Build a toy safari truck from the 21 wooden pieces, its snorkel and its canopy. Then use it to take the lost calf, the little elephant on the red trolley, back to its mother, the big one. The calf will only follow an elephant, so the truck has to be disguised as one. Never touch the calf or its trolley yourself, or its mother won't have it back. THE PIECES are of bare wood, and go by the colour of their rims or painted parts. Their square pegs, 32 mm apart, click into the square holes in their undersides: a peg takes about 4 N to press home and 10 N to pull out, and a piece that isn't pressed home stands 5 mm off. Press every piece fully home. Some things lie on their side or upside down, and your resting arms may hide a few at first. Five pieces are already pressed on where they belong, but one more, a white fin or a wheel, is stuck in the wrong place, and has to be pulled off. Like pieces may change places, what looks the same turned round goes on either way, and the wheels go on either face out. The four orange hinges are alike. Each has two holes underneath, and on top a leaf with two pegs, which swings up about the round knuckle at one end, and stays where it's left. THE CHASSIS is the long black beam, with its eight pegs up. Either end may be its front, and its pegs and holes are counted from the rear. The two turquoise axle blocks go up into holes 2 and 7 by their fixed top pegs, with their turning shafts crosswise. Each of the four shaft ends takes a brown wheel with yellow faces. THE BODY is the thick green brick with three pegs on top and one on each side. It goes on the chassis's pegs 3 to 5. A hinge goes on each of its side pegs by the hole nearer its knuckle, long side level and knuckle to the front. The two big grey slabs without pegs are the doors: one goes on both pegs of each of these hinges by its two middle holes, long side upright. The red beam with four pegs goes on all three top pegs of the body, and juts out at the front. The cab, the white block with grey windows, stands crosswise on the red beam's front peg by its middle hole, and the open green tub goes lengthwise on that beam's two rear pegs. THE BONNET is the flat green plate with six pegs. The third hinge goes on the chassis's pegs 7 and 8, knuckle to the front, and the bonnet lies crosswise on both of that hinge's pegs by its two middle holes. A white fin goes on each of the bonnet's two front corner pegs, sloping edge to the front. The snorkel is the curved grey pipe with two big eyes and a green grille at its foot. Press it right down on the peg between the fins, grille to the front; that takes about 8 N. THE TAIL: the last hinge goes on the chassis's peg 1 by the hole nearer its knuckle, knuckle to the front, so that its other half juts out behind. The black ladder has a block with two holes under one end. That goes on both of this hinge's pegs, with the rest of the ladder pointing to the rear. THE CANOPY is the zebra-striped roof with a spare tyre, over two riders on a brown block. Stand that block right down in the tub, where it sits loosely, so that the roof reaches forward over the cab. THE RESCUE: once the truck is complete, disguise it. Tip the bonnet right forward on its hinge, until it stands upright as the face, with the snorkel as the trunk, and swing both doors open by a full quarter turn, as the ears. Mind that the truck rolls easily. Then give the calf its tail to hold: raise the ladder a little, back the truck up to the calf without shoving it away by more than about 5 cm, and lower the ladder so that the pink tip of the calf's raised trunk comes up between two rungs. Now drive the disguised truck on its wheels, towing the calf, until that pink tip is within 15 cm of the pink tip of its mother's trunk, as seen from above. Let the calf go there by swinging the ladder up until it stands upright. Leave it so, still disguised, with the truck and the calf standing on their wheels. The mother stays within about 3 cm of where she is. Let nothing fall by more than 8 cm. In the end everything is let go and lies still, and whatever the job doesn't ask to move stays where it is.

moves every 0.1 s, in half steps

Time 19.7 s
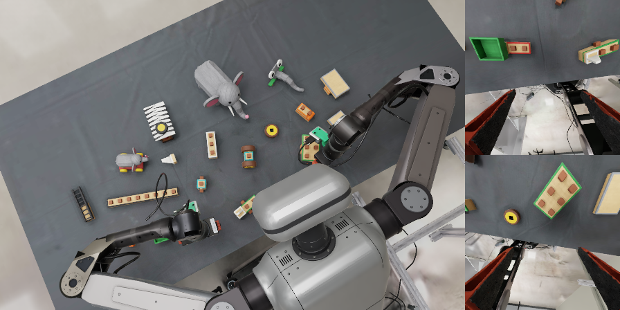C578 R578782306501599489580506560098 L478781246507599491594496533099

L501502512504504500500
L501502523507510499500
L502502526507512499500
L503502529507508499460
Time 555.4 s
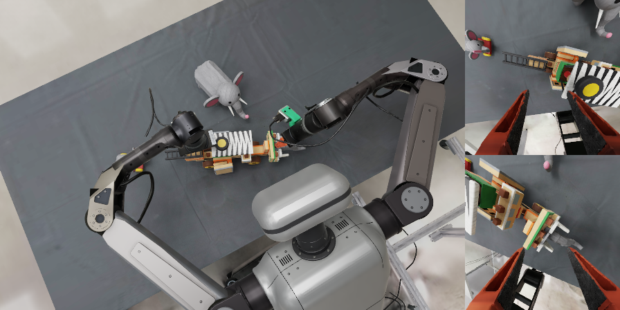C578 R543778321464593495577533555066 L475765310502600502595498530057

R473496495498516483500
R477498497497520480500
R477498497497516485500
R477500497499518486500
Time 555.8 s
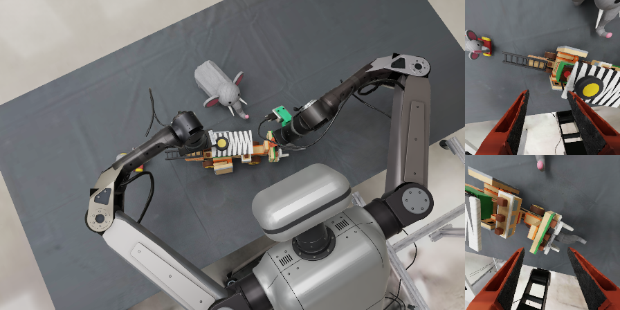C578 R539777320474596497587525543066 L475765310502600502595498530057

R480504499498522483500
R481504497498518483500
R486506497500518484500
R488508498500520484500
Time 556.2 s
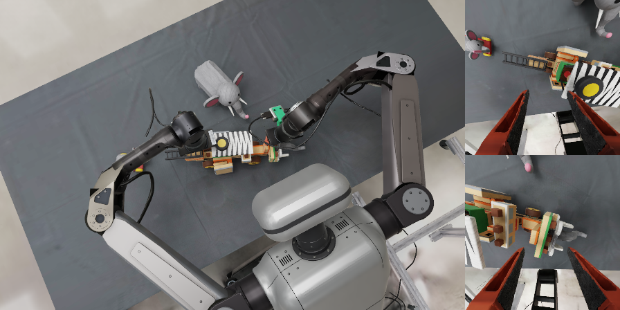C578 R537778320483598500594517531066 L475765310502600502595498530057

R488510496497518485500
R491508495498512490500
R496510498498510492500
R499514497497512489500
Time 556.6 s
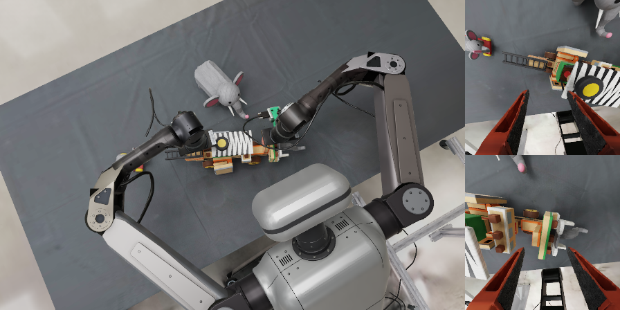C578 R535779320489599501597510522066 L475765310502600502595498530057

R500514500497514489500
R499514497497512489500
R502514496497512489500
R500514496498508492500
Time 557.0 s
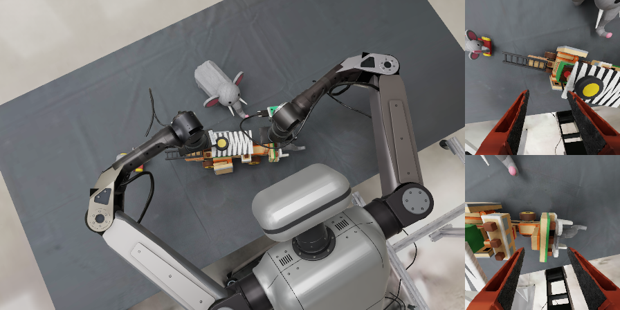C578 R534780321495600501599505512066 L475765310502600502595498530057

R502514496
R504514497
R504512497
R504512497
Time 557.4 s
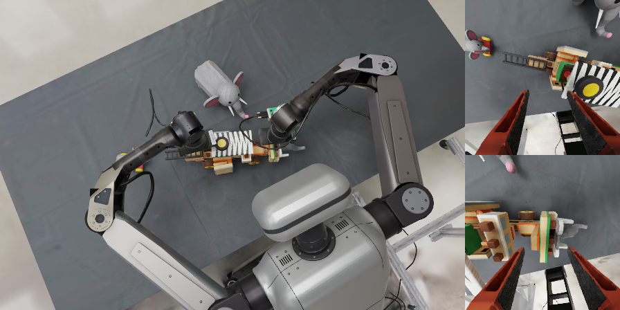C578 R534781320496600500599504512066 L475765310502600502595498530057

R503512499
R503514499
R504514502499504497500
R504514500
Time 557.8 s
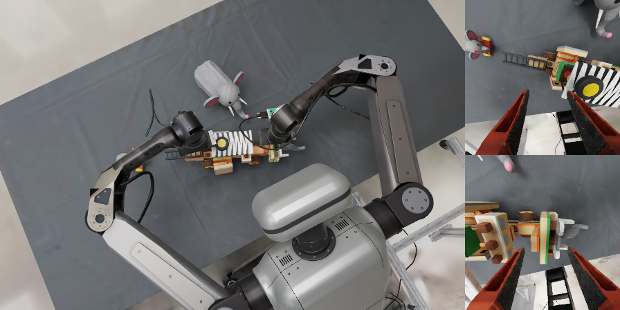C578 R534782320496600500599504511066 L475765310502600502595498530057

R503512499
R503512499
R503514499
R504512500
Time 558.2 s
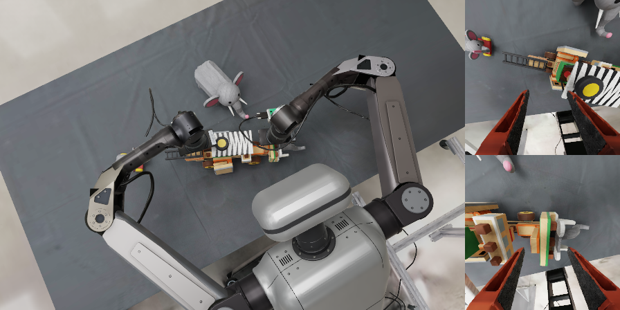C578 R534783320496600500599504511066 L475765310502600502595498530057

R504510500
R504508500
R504508502
R504506502
R504508502
R504508500
R504506500
R504506500
R504506500
R504506500
R504506500
R502506501
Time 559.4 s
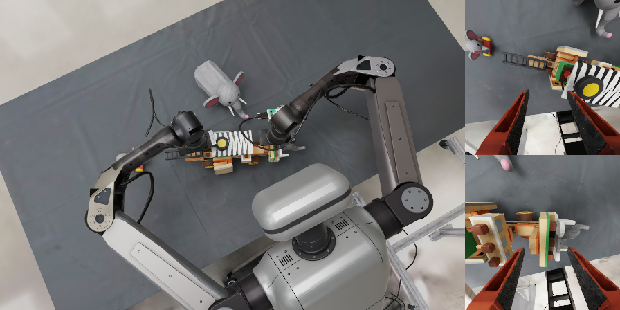C578 R534783320497600500599503510066 L475765310502600502595498530057

R502504501
hold
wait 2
R500510500499502497500
R498518499
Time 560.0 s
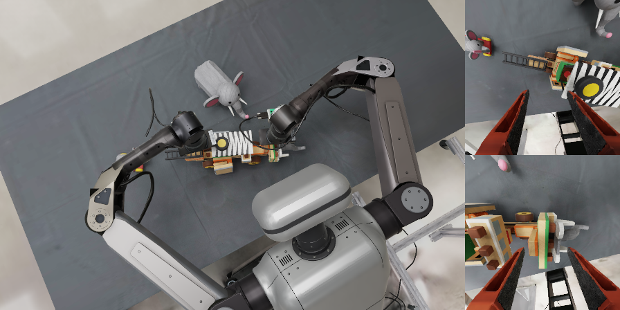C578 R535784320498600500600502510066 L475765310502600502595498530057

R496522498
R497520496501502498500
R499518497
R497516496
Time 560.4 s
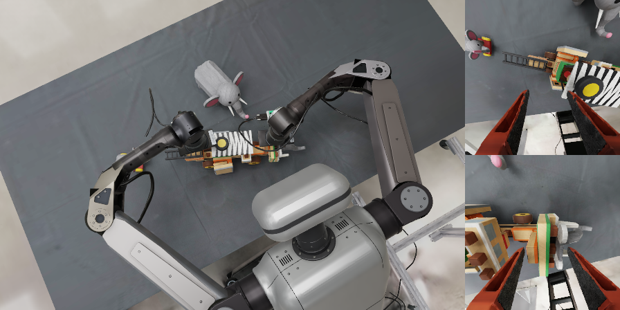C578 R534788320499600501600501508066 L475765310502600502595498530057

R498514499
R498512499
R498512499
R498512499
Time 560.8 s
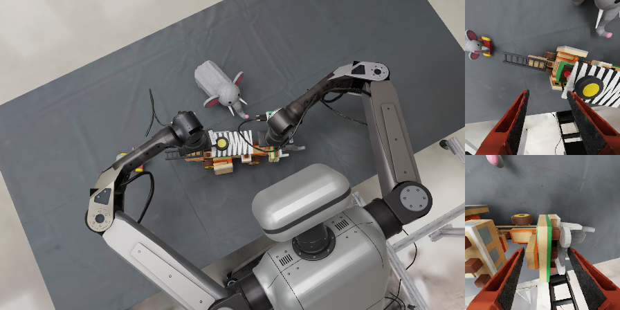C578 R534790320499600501600501508066 L475765310502600502595498530057

R498510499501500498500
R498508499
R496508498
R498508499
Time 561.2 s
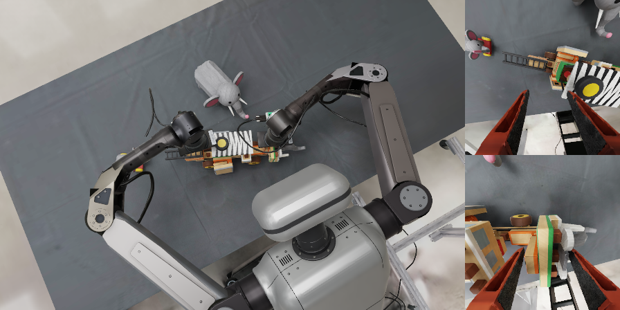C578 R534791320500600501600500507066 L475765310502600502595498530057

R498506499
R498506499
R500506500
R500506500
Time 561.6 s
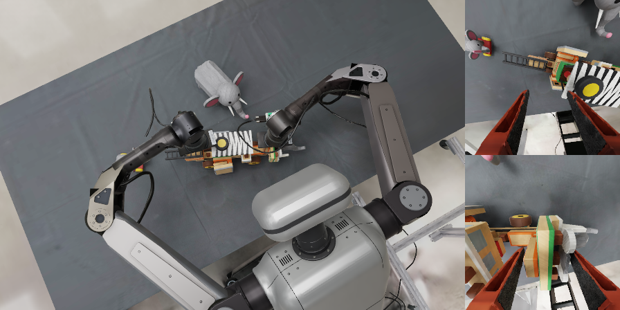C578 R534792320500600501600500507066 L475765310502600502595498530057

R500506500
R500506500
R500506500
R500506500
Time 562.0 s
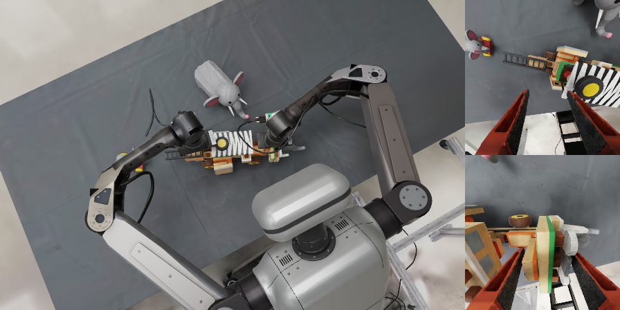C578 R534793320500600501600500508066 L475765310502600502595498530057

R500508500
R500508500
R500504500
R500502500500500500468
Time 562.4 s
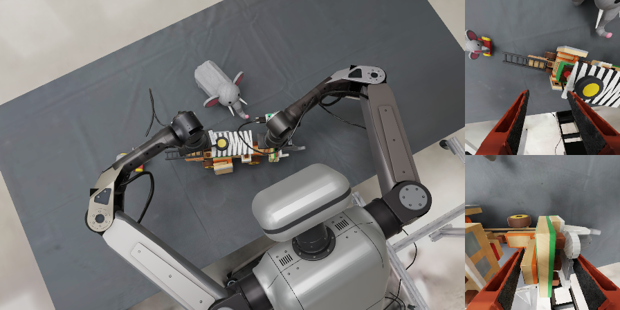C578 R534794320500600501600500507060 L475765310502600502595498530057

R499500502500500500468
R499500502500500500481
R497502501500500500488
R497502501500500500488
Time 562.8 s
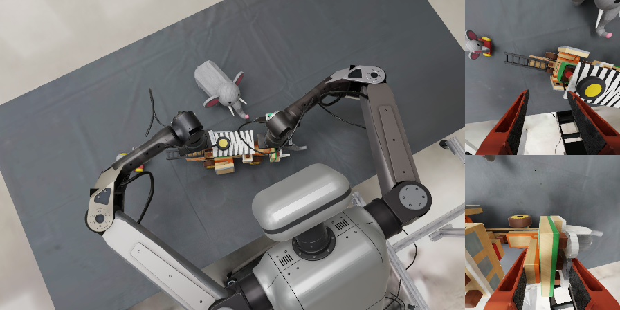C578 R534794320501600501600499508047 L475765310502600502595498530057

R497502501500500500488
hold
R497502501
R497502501
R497502501
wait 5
R490502502 L500500500493494487500
R479502500 L499502502488488475500
R471502498 L494504506490484472540
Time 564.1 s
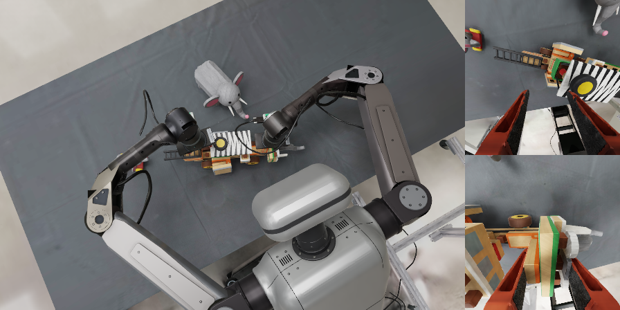C578 R532794320501600501600499508047 L476765310513599497593489534063

R470502497 L492504507490482472540
R474502497 L493502505493486478529
R475500496 L490502506494486477510
R475500496 L492504507492484468500
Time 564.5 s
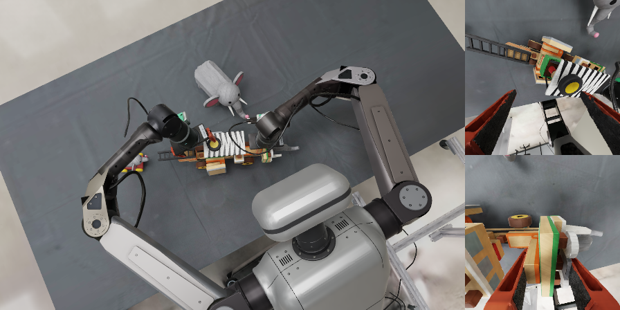C578 R527794319501600501600499508047 L476765311531595494587475543097

R476502498 L487506511491478466500
R479502498 L486508513493476467500
R488502498 L486506513496478466500
R496500498 L484506512496478466500
